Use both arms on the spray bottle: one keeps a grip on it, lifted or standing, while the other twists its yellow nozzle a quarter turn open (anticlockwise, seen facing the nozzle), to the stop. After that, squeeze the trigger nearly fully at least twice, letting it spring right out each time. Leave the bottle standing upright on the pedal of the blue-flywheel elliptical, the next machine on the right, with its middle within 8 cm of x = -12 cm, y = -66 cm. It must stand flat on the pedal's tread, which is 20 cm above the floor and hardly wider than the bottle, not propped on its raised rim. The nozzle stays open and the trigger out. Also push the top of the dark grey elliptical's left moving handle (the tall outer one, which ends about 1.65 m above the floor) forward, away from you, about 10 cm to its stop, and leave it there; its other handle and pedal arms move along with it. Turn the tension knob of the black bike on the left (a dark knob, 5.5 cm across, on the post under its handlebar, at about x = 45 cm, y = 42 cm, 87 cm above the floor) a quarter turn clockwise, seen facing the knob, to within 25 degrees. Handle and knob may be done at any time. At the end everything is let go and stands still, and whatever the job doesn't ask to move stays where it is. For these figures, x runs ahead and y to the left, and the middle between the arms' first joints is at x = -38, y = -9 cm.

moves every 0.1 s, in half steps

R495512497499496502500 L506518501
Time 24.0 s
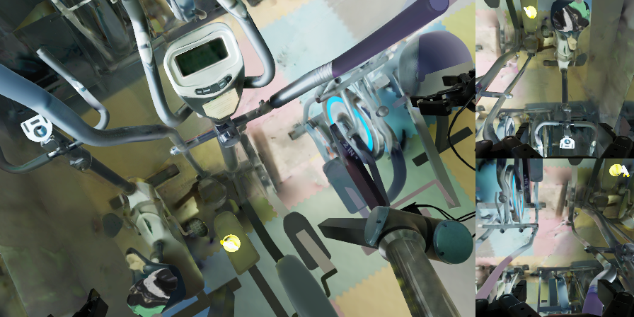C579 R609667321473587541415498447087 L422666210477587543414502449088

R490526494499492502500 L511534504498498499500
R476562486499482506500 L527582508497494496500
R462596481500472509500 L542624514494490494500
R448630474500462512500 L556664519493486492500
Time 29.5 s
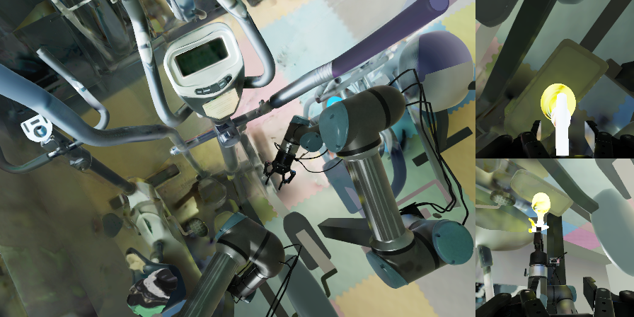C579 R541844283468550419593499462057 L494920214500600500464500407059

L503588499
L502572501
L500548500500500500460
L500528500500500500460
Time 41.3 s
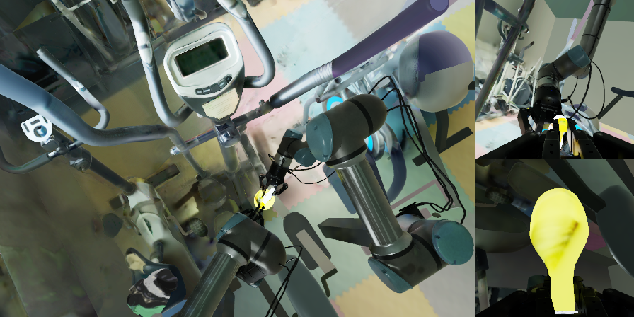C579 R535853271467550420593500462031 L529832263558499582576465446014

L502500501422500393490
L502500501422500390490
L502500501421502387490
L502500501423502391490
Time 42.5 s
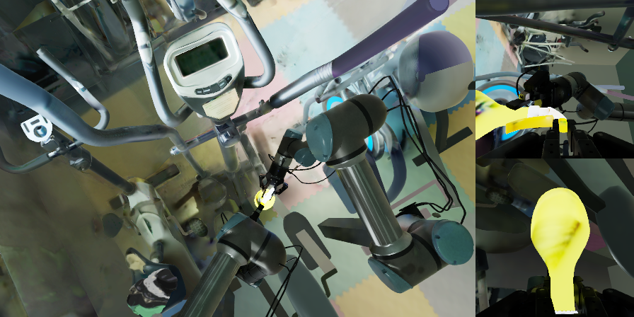C579 R535853271468550420593500462031 L529831263558499582497400501014

hold
hold
hold
hold
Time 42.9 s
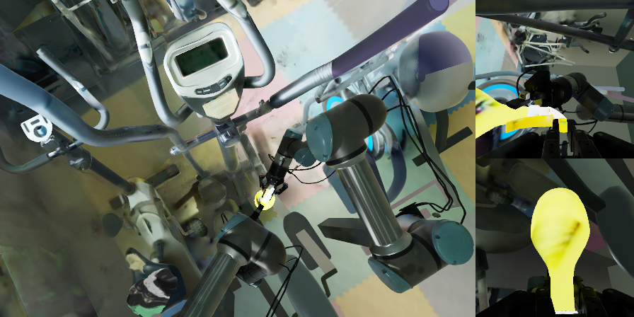C579 R535853271468550420593500462031 L529831263557499582496400502014

L503502499500502500514
L503502499500502500511
L491502488500502500511
L480504478500500500511
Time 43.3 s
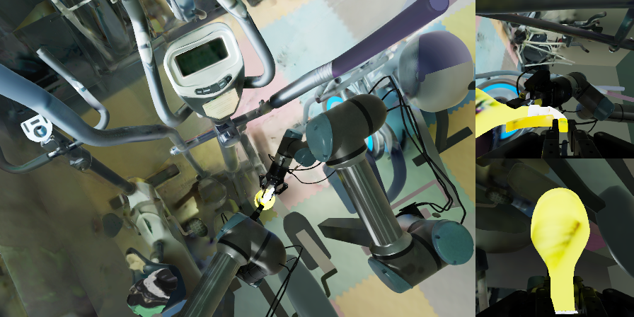C579 R535853271468550420593500462031 L530831263558499582496400502021

L477526476500500500509
L477548476
L487560486
L497566498
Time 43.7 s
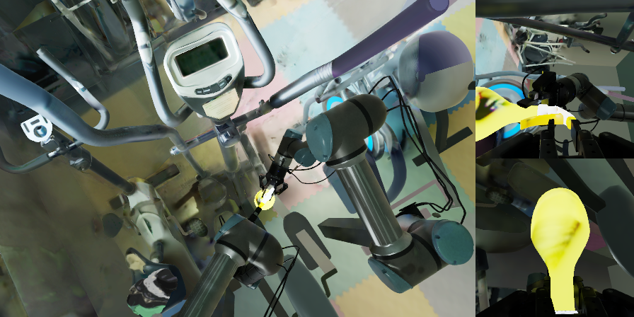C579 R535853271467550420593500462031 L527836261558499582496400502024

L508552511
L516538520
L519524527
L521514528
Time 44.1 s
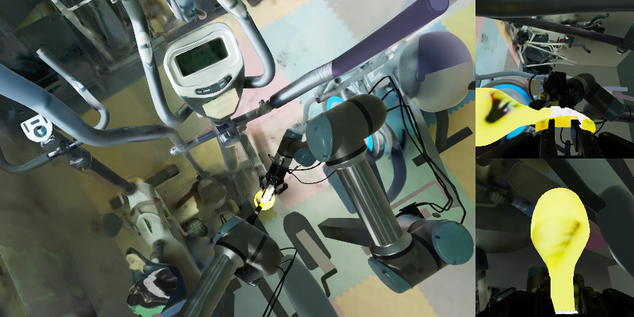C579 R535853271468550420593500462030 L528841263558499582496400502024

L516508520
L511504513
L507502508
L504500505
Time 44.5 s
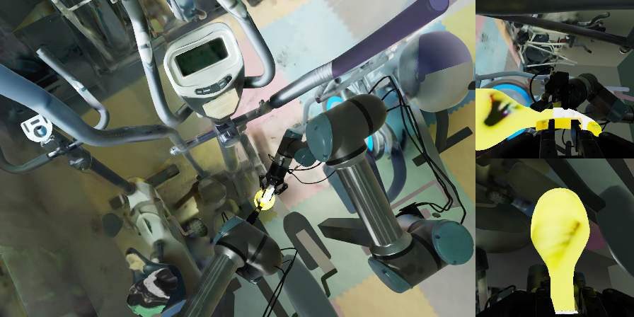C579 R535853271467550420593500462030 L530842264558499582496400502024

L505500503
L503500502
L503500502
L503500502
L496498491
L488498480
L483498472
L477496467
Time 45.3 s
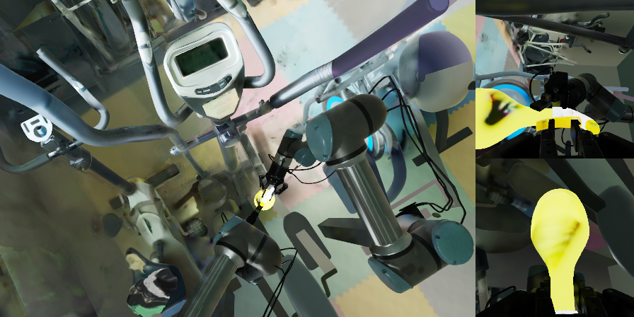C579 R535853271467550420593500462030 L529841263558499582496400502024

L482500471
L487500479
L491500488
L495500493
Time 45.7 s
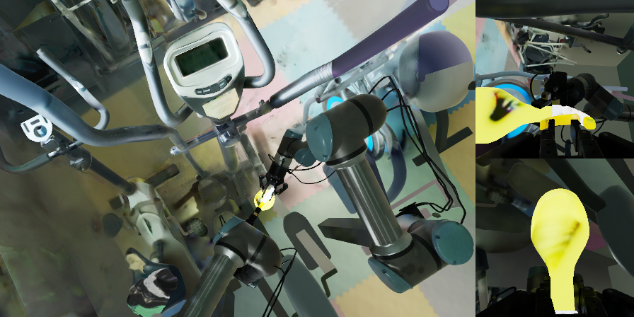C579 R535853271467550420593500462030 L527841261558499582496400502024

L502502501
L507502508
L512502516
L517504523
L519502524
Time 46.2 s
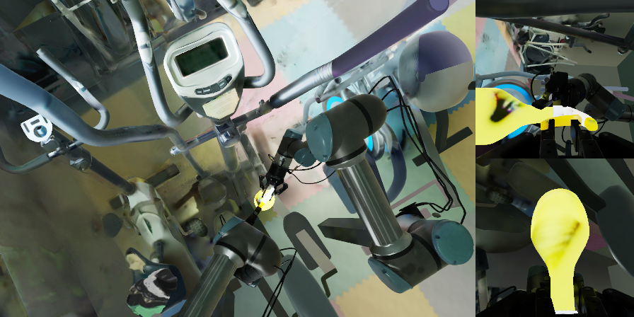C579 R535853271467550420593500462030 L528842262558499582496400502024

L519500527
L516498520
L513498514
L509498509
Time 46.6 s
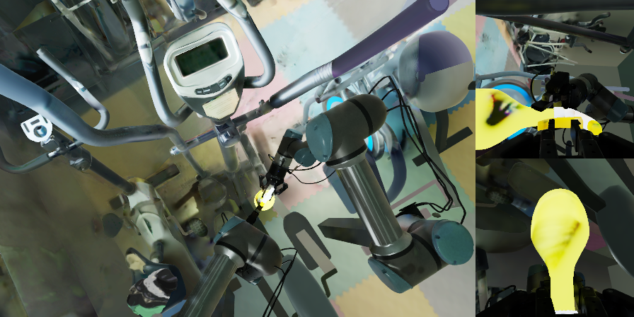C579 R535853271467550420593500462030 L529842264558499582496400502024

L506498506
L504498505
L504498505
L503498504
L503498502
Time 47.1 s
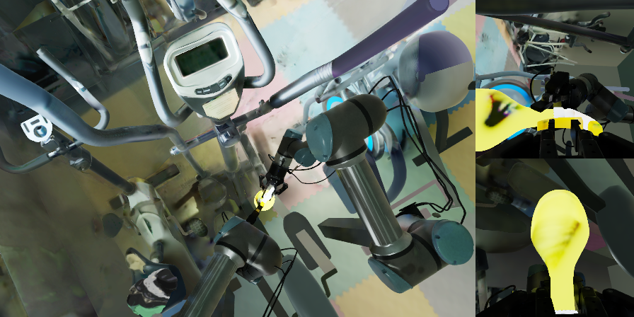C579 R535853271468550420593500462030 L530842265558499582496400502024

hold
hold
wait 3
L490492485
L479484472
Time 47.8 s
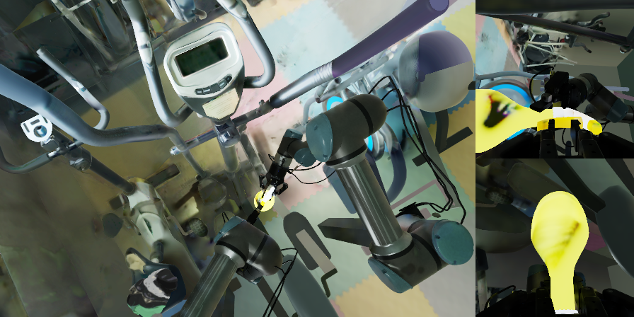C579 R535853271468550420593500462030 L530841264558499582496400502024

L443452455498496512500
L410424441498492524500
R518504505500494500490 L374392455498482549506
R537508511500488500490 L352370470496474569506
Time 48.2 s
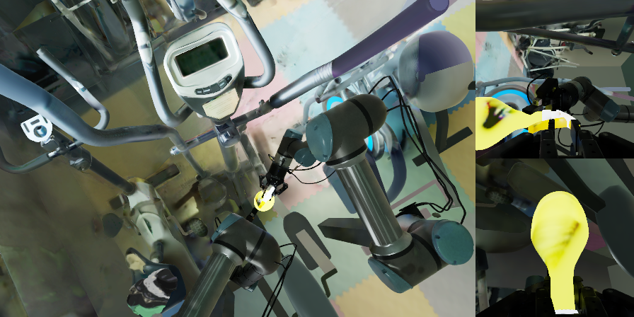C579 R535853271468550420593500463030 L521834259555505584505400503024

R585524529500472500490 L338354487495468587510
R627536543500458500490 L330346497494464597510
R669548555498444499490 L322344504494462602510
R695554565497434501490 L315346507493462604508
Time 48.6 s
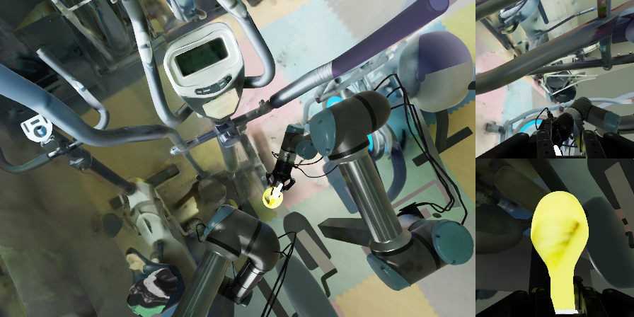C579 R548856276481551416597500477030 L502816259536524590541409507033

R711558569497428501490 L305356513488462599509
R720562574497426501490 L297366515487462593507
R724566574500424500490 L287382521485464585510
R724570574500424500490 L280396526482464577508
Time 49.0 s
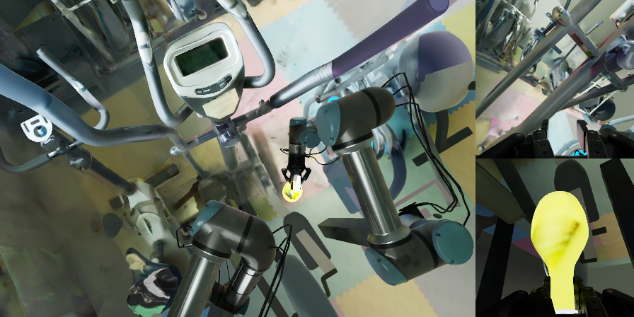C579 R574864284507550414600500507030 L478800262510537592571432520040

R722578573502424501490 L272414531479466566509
R721584572502424501490 L268428534479466559508
R717592570503424502490 L264444538477466549509
R714600571504424500490 L262456541477468542507
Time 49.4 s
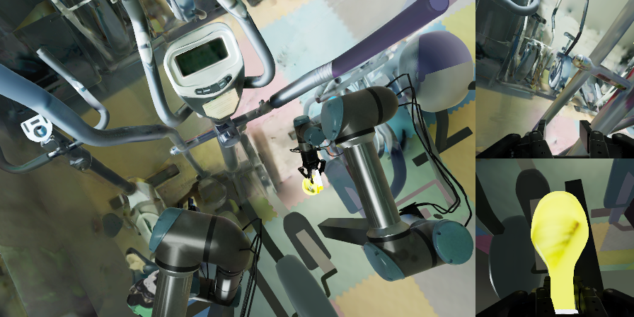C579 R600874293533552421592500538030 L451790267486544589581454536048

R709610568506424501490 L261470543476468535509
R704618565506426501490 L261478548475468529507
R699628562508426502490 L261486550475470525508
R695632561510426503490 L261492550474470522507
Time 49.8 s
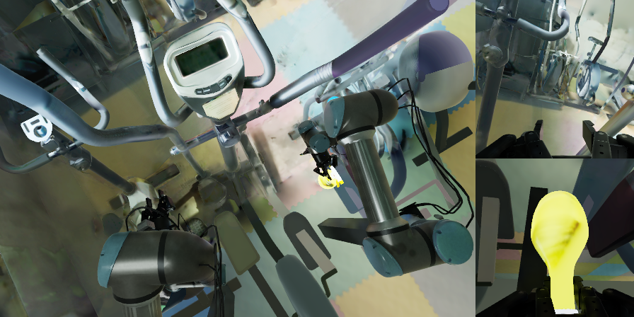C579 R625888301555554436576500565030 L423788273468550581581470550055

R685642557510430503490 L260494552475470520508
R678650555511434501490 L260496552476470519507
R642652545507450499490 L260498552476470519508
R609652535505464498490 L260498552476470519507
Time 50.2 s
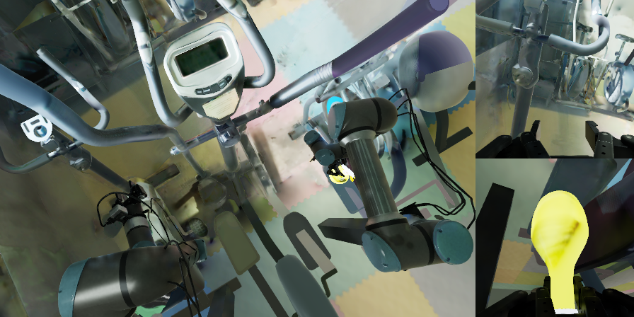C579 R645906308568558455556497583030 L395787280455554571576482562062

R572628522503478499490 L267510560480472516507
R547604515501488498490 L272522568481474514505
R528568507 L305544575485480510500
R516542504 L335564578489486508500
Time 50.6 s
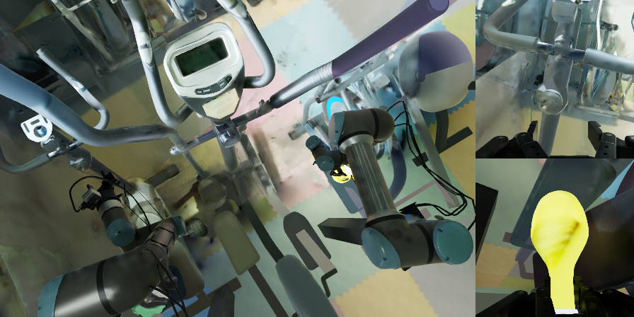C579 R652919310572558461550496586030 L368789289444556561570491571068

R509522500 L380564568493492505500
R504510500 L413558554496496503500
R503504499 L447542534
L469530519
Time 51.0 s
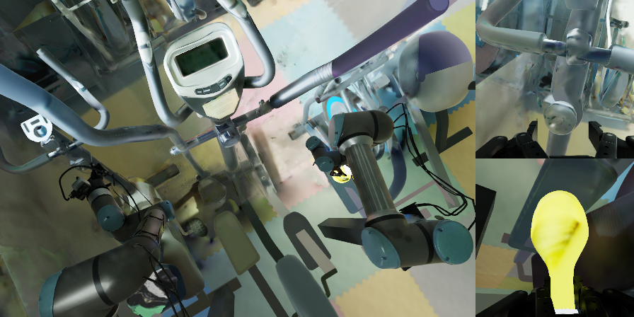C579 R652921310572558461550496587030 L356795296442556559568494573068

L484520507
L492514502
L495510497
L497508496
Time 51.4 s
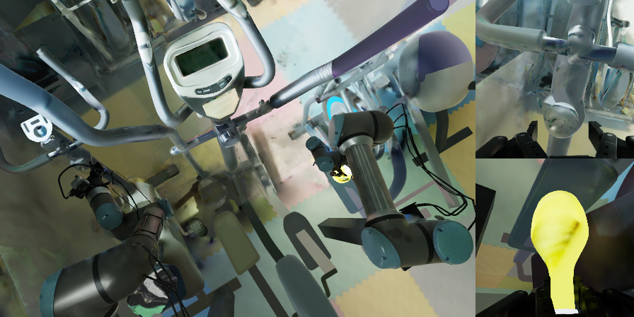C579 R653921310572557461550496587030 L355796297442556559568494573068

L497506496
L499504497
hold
hold
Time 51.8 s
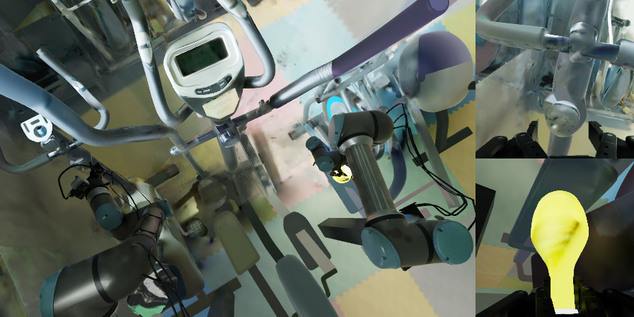C579 R653921310572557461550496587030 L355797297442557559568494573068

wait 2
R503514504
R505530507
R507548508
R506562506
R504556505
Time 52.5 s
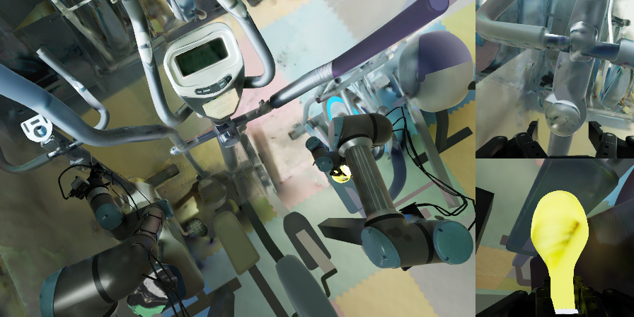C579 R653926311572557461550496587030 L355797297442557558568494573068

R503546502
R502534501
R503526499
R501518498
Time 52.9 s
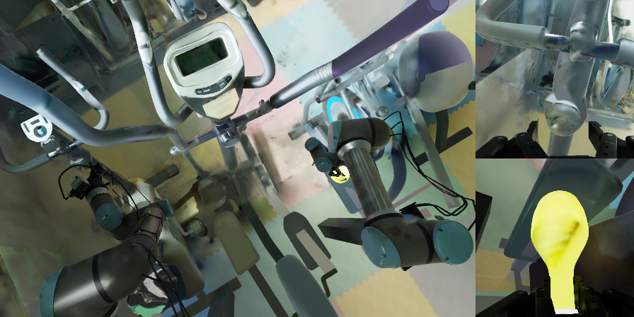C579 R653930311572557461550496587030 L355797297442557558568494573068

R501512498
R500508500
hold
hold
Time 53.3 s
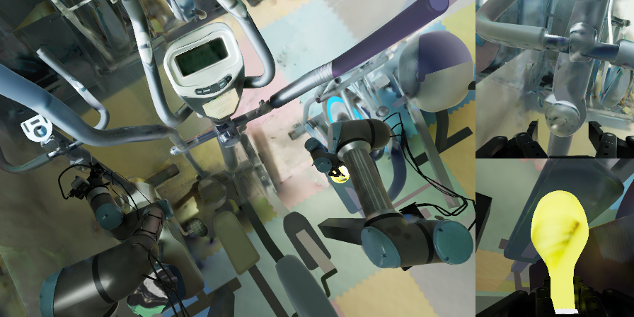C579 R653932311572557461550496587030 L355797297442557558568494573068

hold
hold
hold
hold
hold
